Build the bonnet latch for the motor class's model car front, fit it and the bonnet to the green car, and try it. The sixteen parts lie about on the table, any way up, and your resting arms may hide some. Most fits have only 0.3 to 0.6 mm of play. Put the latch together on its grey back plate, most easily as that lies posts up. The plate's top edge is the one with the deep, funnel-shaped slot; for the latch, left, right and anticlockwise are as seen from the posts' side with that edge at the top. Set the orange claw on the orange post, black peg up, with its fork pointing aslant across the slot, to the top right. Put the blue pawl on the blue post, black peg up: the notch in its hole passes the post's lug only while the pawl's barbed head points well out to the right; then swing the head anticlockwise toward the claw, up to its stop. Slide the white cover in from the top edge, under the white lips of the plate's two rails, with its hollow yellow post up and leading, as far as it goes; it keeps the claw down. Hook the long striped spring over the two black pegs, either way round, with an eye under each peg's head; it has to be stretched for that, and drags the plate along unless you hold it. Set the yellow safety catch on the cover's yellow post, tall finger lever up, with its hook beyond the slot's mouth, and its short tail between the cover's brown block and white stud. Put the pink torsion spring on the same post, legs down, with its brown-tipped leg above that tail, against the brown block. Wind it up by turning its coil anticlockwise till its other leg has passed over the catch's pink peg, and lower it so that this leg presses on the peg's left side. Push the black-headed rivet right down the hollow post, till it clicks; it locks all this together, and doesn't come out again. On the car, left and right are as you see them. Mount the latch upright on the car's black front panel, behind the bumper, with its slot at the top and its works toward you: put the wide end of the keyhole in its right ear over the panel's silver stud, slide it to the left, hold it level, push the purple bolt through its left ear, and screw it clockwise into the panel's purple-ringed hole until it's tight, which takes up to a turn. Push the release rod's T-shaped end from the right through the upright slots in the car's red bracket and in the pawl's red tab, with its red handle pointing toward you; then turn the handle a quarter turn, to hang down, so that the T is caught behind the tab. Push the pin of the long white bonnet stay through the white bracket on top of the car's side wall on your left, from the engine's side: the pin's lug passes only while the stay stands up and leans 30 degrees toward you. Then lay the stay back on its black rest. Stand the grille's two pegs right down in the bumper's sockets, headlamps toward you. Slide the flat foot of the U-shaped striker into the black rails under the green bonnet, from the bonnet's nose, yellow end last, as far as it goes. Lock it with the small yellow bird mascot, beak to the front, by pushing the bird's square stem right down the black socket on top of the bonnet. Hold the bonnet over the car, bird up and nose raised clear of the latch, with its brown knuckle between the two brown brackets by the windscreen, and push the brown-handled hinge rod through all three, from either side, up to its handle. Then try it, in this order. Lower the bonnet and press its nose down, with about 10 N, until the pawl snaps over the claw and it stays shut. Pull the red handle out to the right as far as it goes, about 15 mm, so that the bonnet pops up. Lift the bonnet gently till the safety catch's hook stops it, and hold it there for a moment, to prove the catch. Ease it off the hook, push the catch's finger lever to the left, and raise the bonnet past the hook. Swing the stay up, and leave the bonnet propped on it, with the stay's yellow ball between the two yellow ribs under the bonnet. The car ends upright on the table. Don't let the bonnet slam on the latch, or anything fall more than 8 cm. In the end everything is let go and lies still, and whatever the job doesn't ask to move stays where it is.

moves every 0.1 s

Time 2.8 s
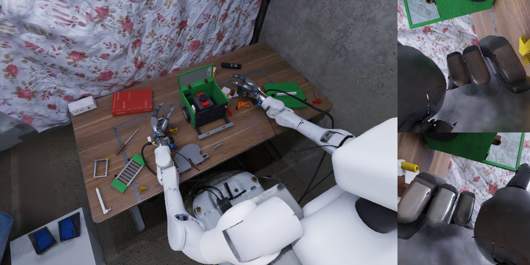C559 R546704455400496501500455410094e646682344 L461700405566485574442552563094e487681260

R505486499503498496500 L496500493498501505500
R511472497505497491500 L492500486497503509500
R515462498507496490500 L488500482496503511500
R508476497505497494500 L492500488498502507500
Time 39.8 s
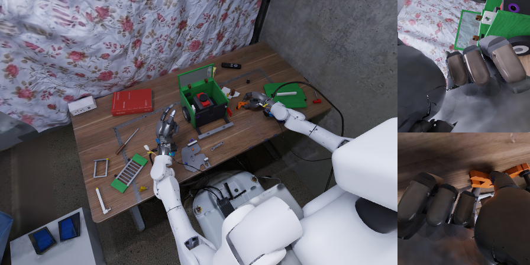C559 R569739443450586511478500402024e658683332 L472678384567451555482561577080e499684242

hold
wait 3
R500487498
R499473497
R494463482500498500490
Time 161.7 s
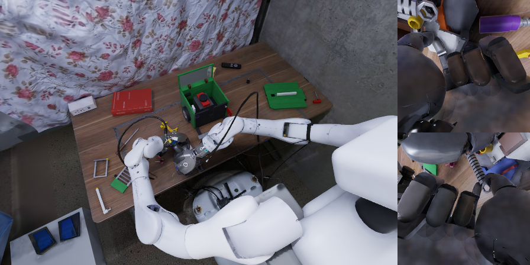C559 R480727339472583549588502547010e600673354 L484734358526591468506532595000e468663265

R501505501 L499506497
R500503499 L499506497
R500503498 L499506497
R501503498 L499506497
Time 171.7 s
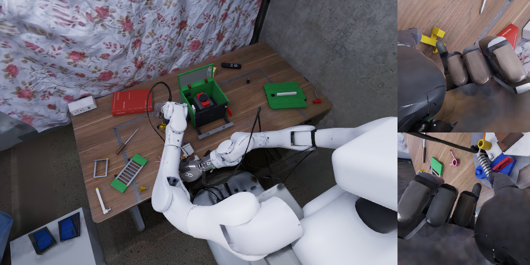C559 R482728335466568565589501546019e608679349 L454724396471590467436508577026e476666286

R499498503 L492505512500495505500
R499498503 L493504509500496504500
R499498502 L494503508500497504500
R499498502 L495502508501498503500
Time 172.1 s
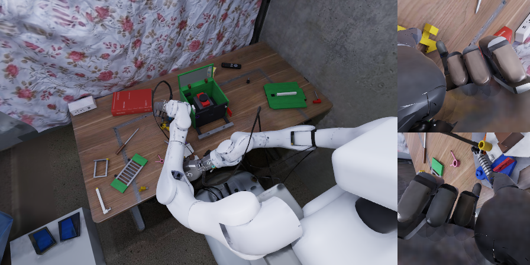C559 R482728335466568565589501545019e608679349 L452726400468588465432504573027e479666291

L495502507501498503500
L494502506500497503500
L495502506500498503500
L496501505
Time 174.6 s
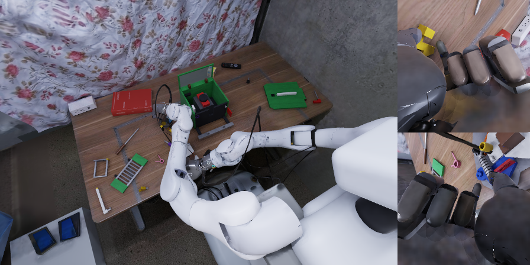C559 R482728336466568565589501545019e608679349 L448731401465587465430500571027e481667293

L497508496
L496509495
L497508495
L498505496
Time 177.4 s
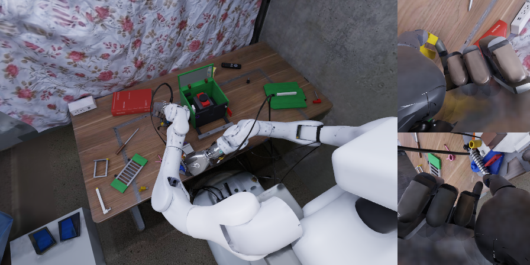C559 R489723335463583542587515547005e616678354 L450723397460587472442499581012e474665284

R523514507483498499500 L514487486501519501490
R524525507483499499494 L514489487501519501490
R524533506483499498494 L514491486501519500490
R517525504489499498500 L508494492500511500490
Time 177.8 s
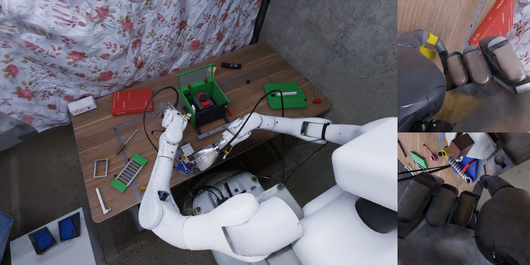C559 R497731336462590521586526544000e623677357 L456719392454587484464498593012e467662272

R508511503497500498500 L506494491500510500490
R502502500 L513492490501516500490
L512491487501519501490
L513493486501519501490
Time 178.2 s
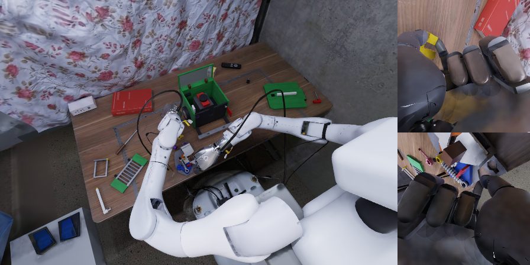C559 R498733337463591520586525544000e623677357 L462717388452587496487497599012e463657266

L513494486501518500490
L513494487500518500490
L513494487500518501490
L513493488501518501490
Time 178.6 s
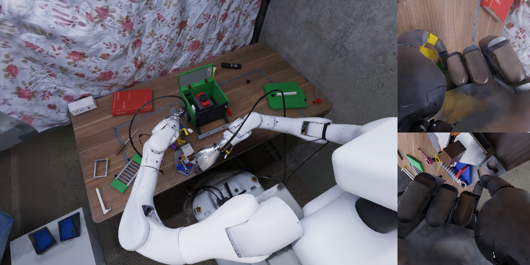C559 R499733337463591520586525544000e623677357 L467715383452587508510497599012e459651260

L513494488501519500490
L512494488501519500490
L510495489501518501490
L511497488500518501490
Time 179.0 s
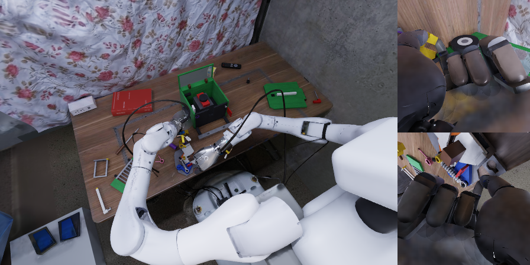C559 R499733337463591520586525544000e623677357 L475713378457587524540495591012e457645258

L513498488500518501490
L512498488501518501490
L513499488501519500490
L513501488500519500490
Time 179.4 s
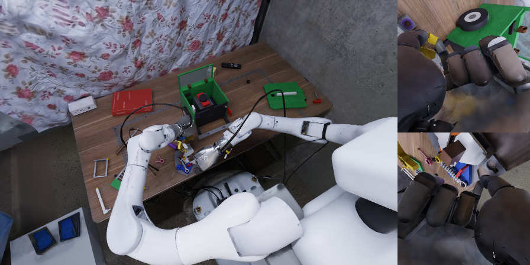C559 R499733337463591520586525544000e623677357 L481713372465587535564494577012e456642259

L512503489500518500490
L513504491501516500490
L509503494500511500490
L506506497500505500490
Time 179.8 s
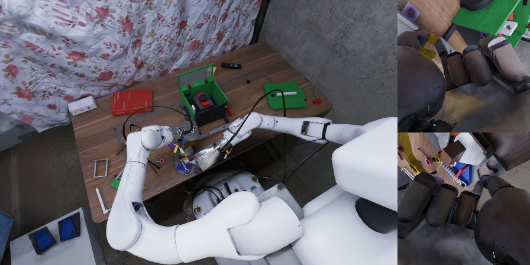C559 R499733337463591520586525544000e623677357 L484715369472587541577494563012e455642261

L503508500500503500490
L503509499
L503508499500502500490
L503507499
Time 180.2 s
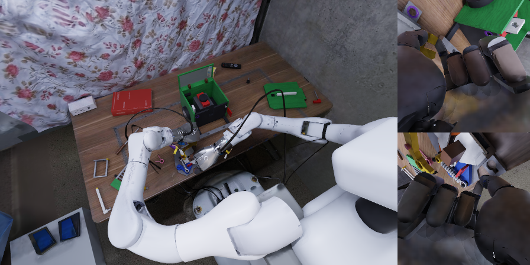C559 R499733337463591520586525544000e623677357 L485718368473586542579495561012e456643261

L503508499500502500490
L504508498
L503505500
L502502500
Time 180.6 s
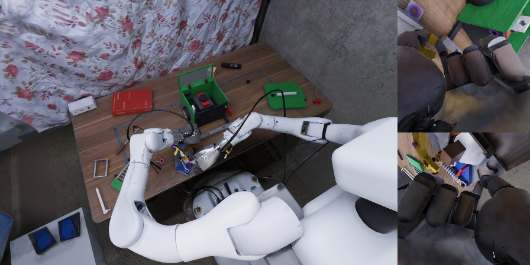C559 R499733337463591520586525544000e624677357 L485720368473586543580495560012e456644262

hold
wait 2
R500506500
R500511500
R500512500
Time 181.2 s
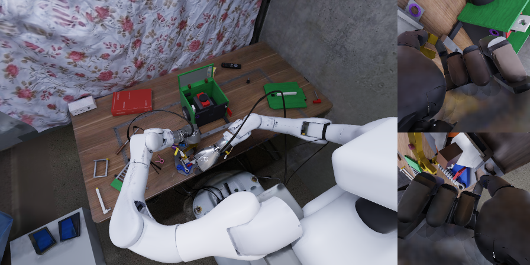C559 R499736337463591520586525544000e623677356 L486720368474587543580495560012e456644262

R500509500
R500508500499500501500
R500505500
R501506501
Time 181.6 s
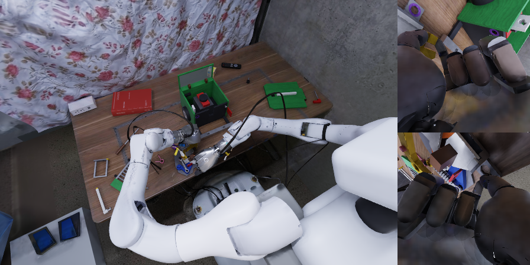C559 R499738336462591519586526544000e623677356 L486720368474587543580495560012e456644262

R500507502
R500509501
R500505500
R500503500
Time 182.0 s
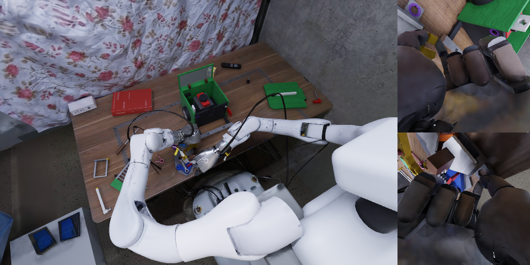C559 R498740337462591519586527544000e623677356 L486720368474587543580495560012e456644262

R501502500
R501502500
R501502501
R501502501
R501502500
R501502500
R501502501
R501502501
R501502500
R501502501
R501502501
R501502500 L501501498501501499490
R501502501 L502503496502502499490
R501502501 L499504495
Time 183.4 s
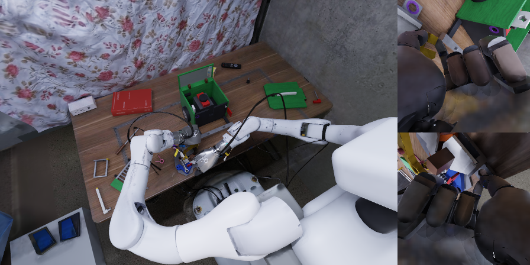C559 R498740337462591519586527544000e623677356 L487720368476586545581493558012e456644261

R501502500 L498502497
R501502500
R501502501
R501502501
R501502500
R501502500
R501502501
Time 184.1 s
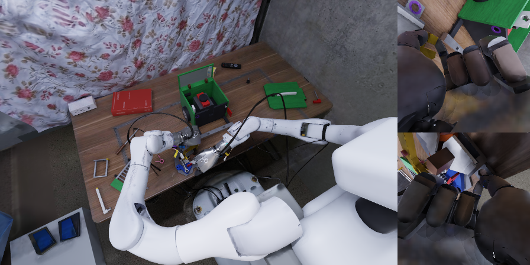C559 R498740337462591519586527544000e623677356 L486721367476586545581493558012e456644260

R501502501
R501502500
R501502500
R501502501
R501502501
R501502500 L500503499
R501502500 L500506499499500499490
R501502501 L501506499
R501502501 L501504500
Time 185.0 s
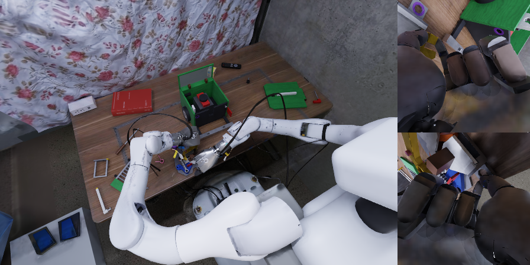C559 R498740337462591519586527544000e623677356 L486723367476586544581493558012e456644260

R501502500 L502502501
R501502500 L501502501
R501502501 L502502500
R501502501 L502502500
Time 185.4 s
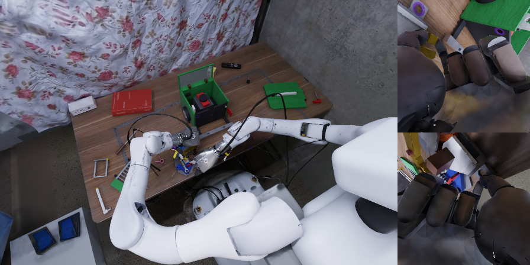C559 R498740337462591519586527544000e623677356 L486723367476587544581493558012e456644261

R501502500 L503503500
R501502500 L502504500
R501502501 L502504500
R501502501 L501504500
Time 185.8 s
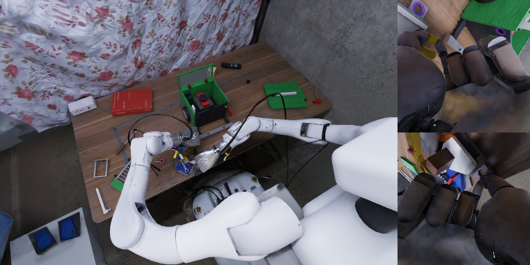C559 R498740337462591519586527544000e623677356 L486724367476586544581493558012e456645261

R501502500 L501504500
R501502501 L501503500
R501502501 L501502500
R501502501 L501502500
R501502501 L501502500
R501502501 L501502500
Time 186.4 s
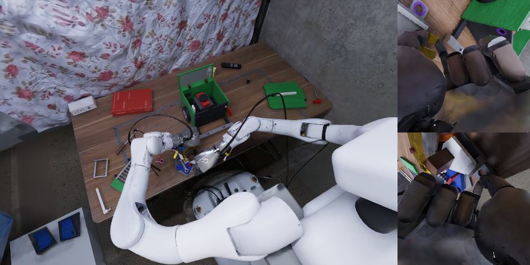C559 R498740337462591519586527544000e623677356 L486724367476587544581493558012e457645261

R501502500
R501502500
R501502501
R501502501
R501502501
R501502501
R501502501
R501502500
R501502500 L500503500
R501502501 L500506500
R501502501 L501507499
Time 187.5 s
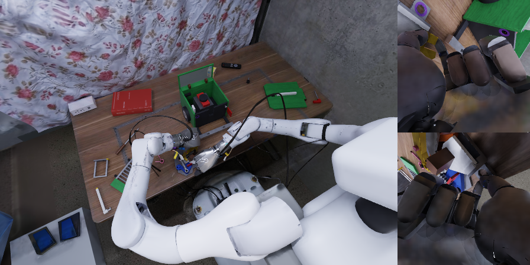C559 R498740337462591519586527544000e623677356 L486726367476586544581493558012e457646261

R501502500 L501507500
R501502500 L500505500
R501502501 L500505500
R501502501 L500506500
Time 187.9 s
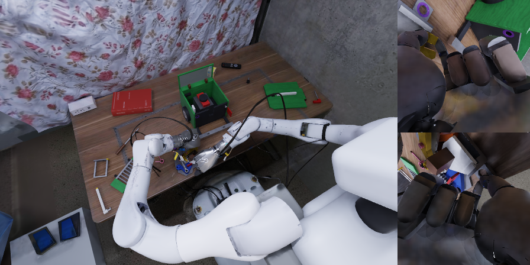C559 R498740337462591519586527544000e623677356 L486728367476586544581493558012e457647261

R501502500 L501504499
R501502500
R501502501
R501502501
R501502500
R501502500
R501502501
R501502501
R501502500
R501502500
R501502501
R501502501
R501502500
R501502500
R501502501 L500501500500500500514
R501502501 L500501500500500500513
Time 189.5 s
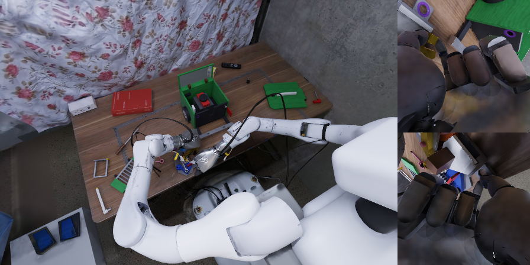C559 R498740337462591519586527544000e623677356 L486729367476587544581493558016e457647261

R501502500 L500501500500500500509
R501502500 L499498502
R501502501 L498497503
R501502501 L498497503
R501502500 L498497503
R501502500 L499497503
R501502501 L499497503
R501502501 L503484497501498500500
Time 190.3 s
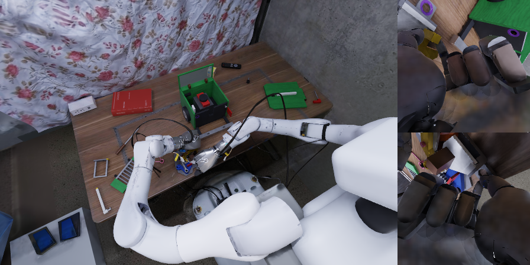C559 R498740337462591519586527544000e623677356 L487729366476587543581493559020e457647260

R501502500 L507471491501497499500
R501502501 L507474494501491496500
R502502501 L506483501501485494500
R502502500 L506489503502483492500
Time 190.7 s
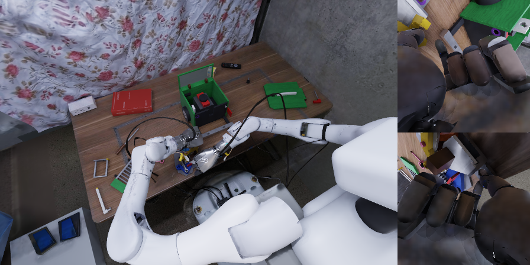C559 R498740337462591519586527544000e623677356 L489721364475588541572488568020e456643254

R501502500 L506489503502483492500
R501502501 L505491502501482492505
R501502501 L505491502501483492505e507504479
R501502500 L504492501501483492500e508507479
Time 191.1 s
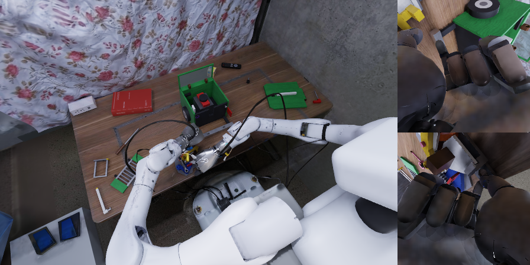C559 R498740337462591519586527544000e623677356 L491717366476590536547479586024e458643245

R501502500 L504491502502482492500
R501502501 L504492501502482492500
R502502501 L503494500501483492500
R501502501 L501496499501483492500e512513481
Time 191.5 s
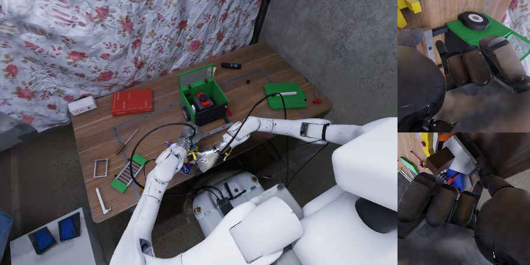C559 R498740337462591519586527544000e623677356 L492714367478592531521473594024e461644237

R501502500 L500495499502483492500e516519479
R501502500 L499495498502482491505
R501502501 L497496498502482491505
R502502501 L496498497502482491500
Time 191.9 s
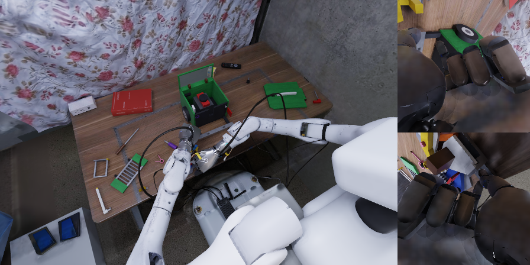C559 R498740337462591519586527544000e623677356 L490713366481594528493470595028e467650230

R501502500 L495499497501482491500e519521484
R501502500 L493500496501482491500e521522485
R502502501 L490499496502482491500
R502502501 L488501495502482492500
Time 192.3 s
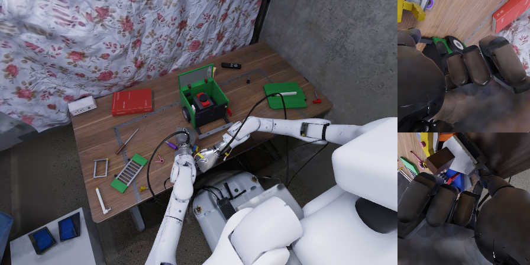C559 R498740337462591519586527544000e623677356 L487713365485596525469471590028e473657225

R501502500 L487503494502482492500
R501502501 L486504493502482491505
R502502501 L485507491502483491505
R501502500 L483507491502482491500
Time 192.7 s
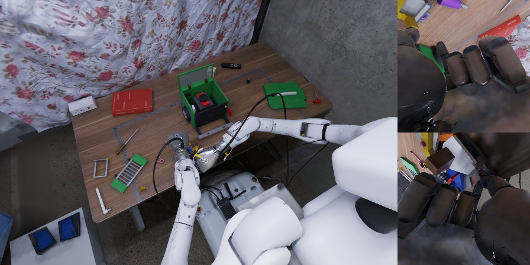C559 R498740337462591519586527544000e623677356 L480716361491596525441475576032e483665221

R501502501 L481508491501482491500
R502502501 L481509490501482491500
R502502501 L479509490502482492500
R501502501 L477511489501482492500
